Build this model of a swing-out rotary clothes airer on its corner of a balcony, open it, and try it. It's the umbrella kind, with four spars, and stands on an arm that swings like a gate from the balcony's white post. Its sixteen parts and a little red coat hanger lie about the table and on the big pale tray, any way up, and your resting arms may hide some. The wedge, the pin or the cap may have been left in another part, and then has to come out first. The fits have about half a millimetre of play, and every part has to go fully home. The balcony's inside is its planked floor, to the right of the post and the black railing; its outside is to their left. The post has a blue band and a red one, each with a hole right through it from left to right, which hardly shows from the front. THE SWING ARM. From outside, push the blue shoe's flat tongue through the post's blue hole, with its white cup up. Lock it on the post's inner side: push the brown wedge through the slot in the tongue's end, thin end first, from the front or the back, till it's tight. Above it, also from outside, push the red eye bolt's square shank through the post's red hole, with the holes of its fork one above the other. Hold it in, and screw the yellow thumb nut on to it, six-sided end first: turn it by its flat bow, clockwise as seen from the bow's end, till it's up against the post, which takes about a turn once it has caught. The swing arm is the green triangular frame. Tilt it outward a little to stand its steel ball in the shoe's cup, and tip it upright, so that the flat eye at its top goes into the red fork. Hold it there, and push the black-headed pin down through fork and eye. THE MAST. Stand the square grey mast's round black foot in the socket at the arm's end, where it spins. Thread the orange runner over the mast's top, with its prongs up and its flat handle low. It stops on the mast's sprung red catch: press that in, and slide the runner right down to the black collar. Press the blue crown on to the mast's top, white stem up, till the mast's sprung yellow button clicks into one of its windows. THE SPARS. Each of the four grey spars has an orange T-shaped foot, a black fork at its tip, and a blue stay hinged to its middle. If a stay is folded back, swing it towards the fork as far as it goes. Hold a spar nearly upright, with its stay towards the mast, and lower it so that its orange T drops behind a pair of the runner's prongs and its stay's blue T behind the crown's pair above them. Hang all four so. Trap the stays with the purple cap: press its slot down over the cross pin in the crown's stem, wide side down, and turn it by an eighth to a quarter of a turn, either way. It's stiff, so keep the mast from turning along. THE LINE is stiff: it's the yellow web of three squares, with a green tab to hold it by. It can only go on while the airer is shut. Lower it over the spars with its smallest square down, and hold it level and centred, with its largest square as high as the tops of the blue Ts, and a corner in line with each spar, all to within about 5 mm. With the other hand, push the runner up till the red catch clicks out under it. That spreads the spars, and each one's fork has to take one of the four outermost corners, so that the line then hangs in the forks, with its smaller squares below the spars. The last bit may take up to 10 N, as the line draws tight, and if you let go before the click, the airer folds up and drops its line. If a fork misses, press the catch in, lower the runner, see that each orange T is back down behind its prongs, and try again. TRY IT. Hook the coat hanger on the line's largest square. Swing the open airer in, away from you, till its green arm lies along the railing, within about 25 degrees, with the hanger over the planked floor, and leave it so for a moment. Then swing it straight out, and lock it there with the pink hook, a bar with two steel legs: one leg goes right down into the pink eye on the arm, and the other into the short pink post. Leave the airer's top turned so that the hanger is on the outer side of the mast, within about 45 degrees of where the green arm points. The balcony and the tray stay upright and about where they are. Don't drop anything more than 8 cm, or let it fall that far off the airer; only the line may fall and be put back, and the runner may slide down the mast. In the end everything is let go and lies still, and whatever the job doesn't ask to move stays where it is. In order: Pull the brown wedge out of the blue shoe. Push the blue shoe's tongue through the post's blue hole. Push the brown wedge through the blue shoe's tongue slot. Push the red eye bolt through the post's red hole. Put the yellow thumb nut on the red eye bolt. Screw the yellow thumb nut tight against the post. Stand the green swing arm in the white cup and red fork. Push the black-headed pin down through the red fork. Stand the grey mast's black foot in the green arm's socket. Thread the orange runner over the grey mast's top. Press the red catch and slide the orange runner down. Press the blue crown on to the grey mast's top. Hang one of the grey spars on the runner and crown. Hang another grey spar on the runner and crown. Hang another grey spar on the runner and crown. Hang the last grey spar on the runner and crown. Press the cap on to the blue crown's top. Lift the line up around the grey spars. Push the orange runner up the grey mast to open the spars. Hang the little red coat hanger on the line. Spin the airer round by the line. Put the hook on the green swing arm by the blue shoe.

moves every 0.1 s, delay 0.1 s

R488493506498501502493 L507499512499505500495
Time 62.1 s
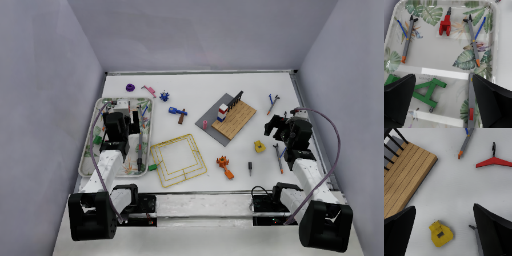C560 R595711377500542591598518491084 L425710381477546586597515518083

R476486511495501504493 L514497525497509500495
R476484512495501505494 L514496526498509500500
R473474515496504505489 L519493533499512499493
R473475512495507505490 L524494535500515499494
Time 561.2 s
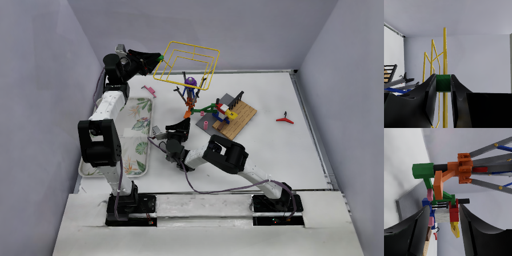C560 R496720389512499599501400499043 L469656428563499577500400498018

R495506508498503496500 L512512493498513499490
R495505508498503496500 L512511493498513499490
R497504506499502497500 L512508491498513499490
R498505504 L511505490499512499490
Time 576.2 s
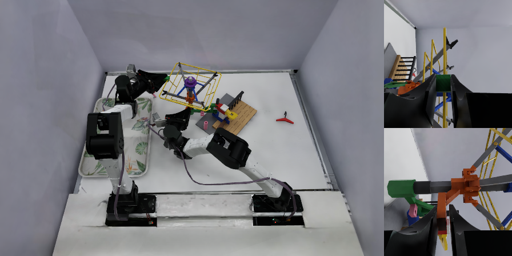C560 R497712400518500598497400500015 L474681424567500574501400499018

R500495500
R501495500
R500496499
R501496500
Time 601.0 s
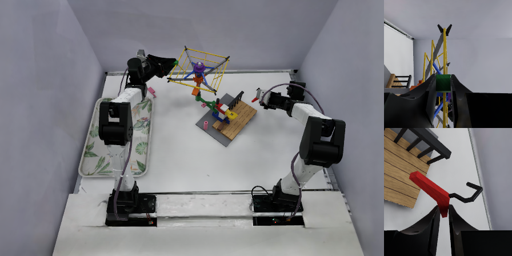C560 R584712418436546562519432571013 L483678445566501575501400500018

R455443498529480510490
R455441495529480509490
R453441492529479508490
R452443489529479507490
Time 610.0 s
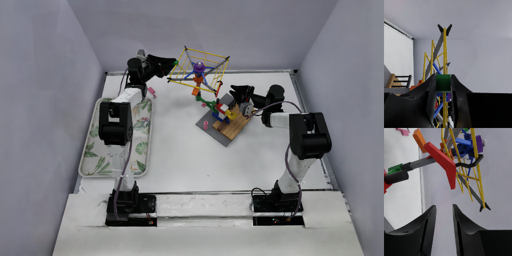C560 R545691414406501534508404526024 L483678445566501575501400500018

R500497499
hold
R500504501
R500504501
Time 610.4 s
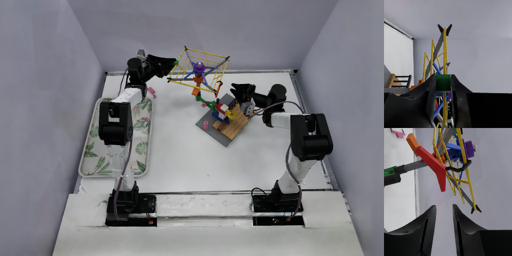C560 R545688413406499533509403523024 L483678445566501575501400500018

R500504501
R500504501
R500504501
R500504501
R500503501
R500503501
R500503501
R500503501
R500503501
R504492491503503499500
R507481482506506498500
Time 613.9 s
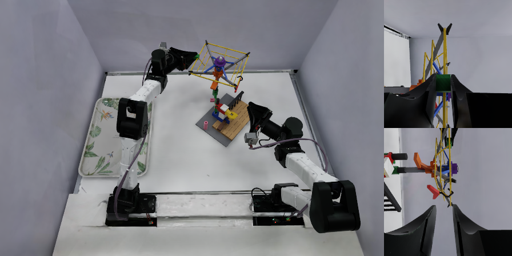C560 R558681383422501563498400499024 L508678455569501572502400500018

R500497500 L527500498500501498490
R500497500 L527501497
R500497500 L519501498
R500498500 L517501498499502498490
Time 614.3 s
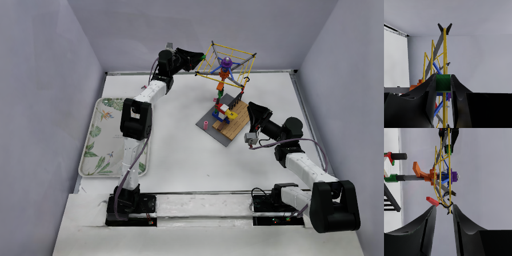C560 R559681383422500563498400498024 L515678453570501572502400499018

L515501499
L512500499
L513500498
L513500497
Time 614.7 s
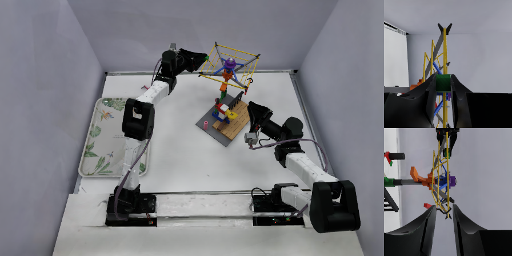C560 R559681383422500563498400497024 L518678453570502571503400500018

L513500497
L512500497
L510500498
L509499498
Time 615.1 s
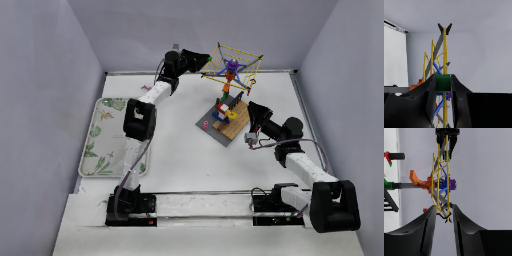C560 R559681383422500563498400497024 L521678451571502571503400500018

L507500499
L505500500
L503499500
L502499501
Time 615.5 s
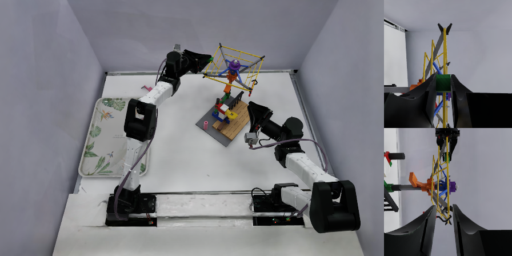C560 R559681383422500563498400497024 L523678451571502571503400500018

L502500501
L502500501
hold
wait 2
L500498501
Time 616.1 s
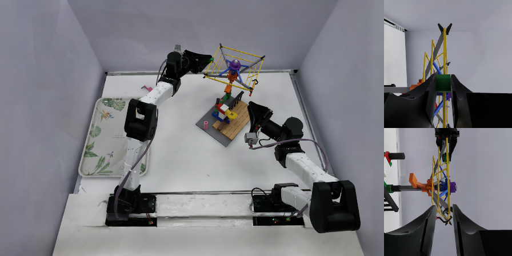C560 R559681383422500563498400497024 L524678451571502571502400501018

L500497501
L500497500
L500497500
L500497500
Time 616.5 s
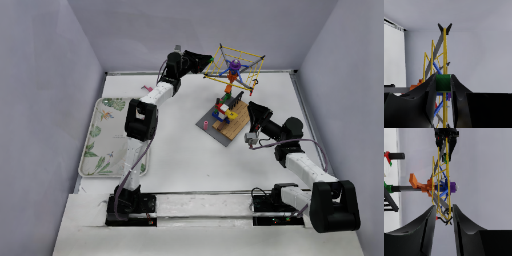C560 R559681383422500563498400497024 L524679451571502571501400501018

L500497500502501500517
L499497500502501500517
L499497500501500500516
L499495499
L499492499
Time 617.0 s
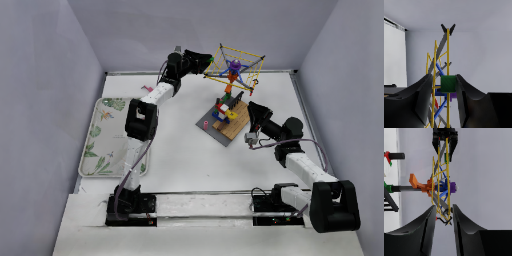C560 R559681383422500563498400497024 L524680451571502571501400502033

L499493499
L499493499
L499493499
L499493499
L499493499
L499493499
L499493499
L499493499
L499494499
L500494499
L499494499
L499494499
L499494499
L500494499
L499494499
L499494500
L500495500
L500497500
hold
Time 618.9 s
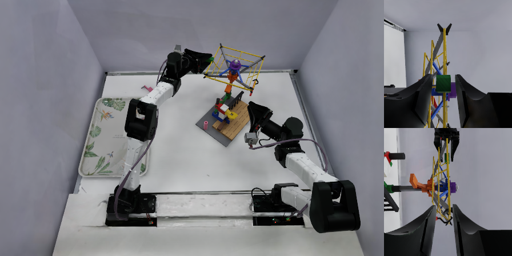C560 R559681383422500563498400497024 L524678451571501571501400501033

L500502500
L500503500
L500502500
L500503500
L500502500
L500503500
L500502500
L500502500
L500502500
L500502500
L500502500
L500502500
L500502500
L500502500
L500502500
L500502500
L500502500
L500502500
L500502500
L500502500
L500502500
L500502500
L500502500
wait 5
L500500500500500500494
L500500500500500500494
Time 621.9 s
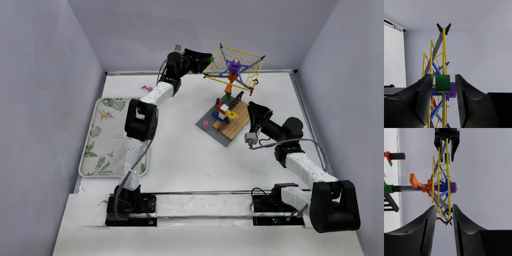C560 R559681383422500563498400497024 L524678451571501571501400501033

L500500500500500500489
L500501500500500500489
L500500500500500500489
L500501500500500500489
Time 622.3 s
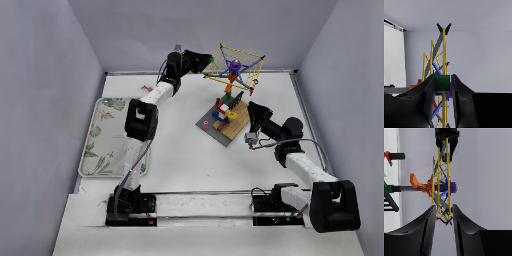C560 R559681383422500563498400497024 L524678451571501571501400501020

L500500500501500500490
L500500500501500500494
L500500500501500500494
L500499500500500500494
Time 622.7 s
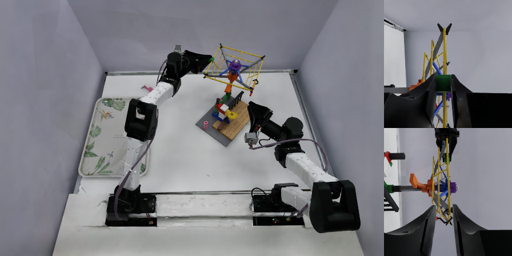C560 R559681383422500563498400497024 L524678451571501571501400501018

L500499500500500500504
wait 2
L498499500501500500490
L497498499501499499490
L495497499501497499490
L493496498501496499490
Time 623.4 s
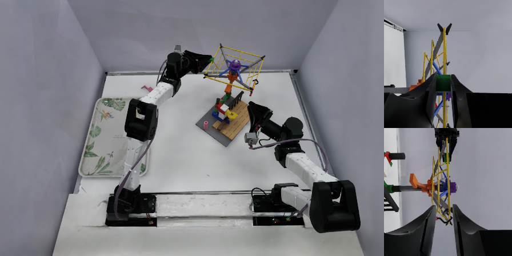C560 R559681383422500563498400497024 L524678450571501571501400500018

L490493498501494499490
L488490498502493499490
L485487497502491499490
L483484495503489498490
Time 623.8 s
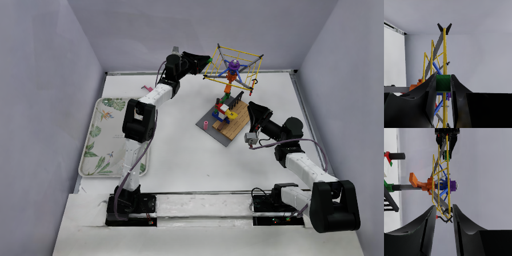C560 R559681383422500563498400497024 L521678449567501574501400500018

L481484494503487498490
L479485493503486498490
L479487493503485498490
L479488491503485497490
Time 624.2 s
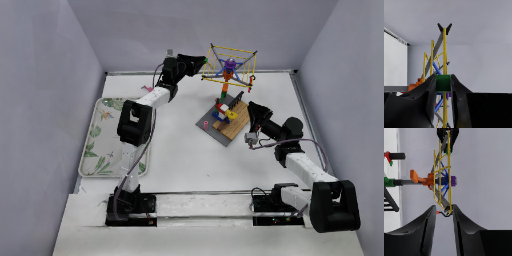C560 R559681383422500563498400497024 L515677448557501582502400500018

L480488489503484497490
L480489488503483497490
L480489486503483497490
L480489486503482497490
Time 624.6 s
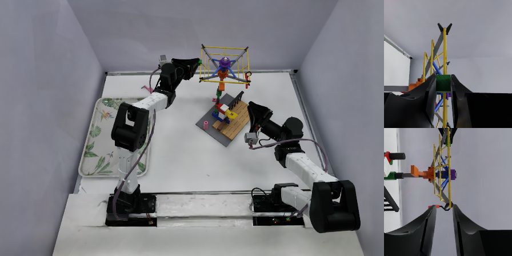C560 R559681383422500563498400497024 L507677444543501590502400500018

L481489485503482497490
L482490484503482496490
L482492484503482496490
L482493483502483496490
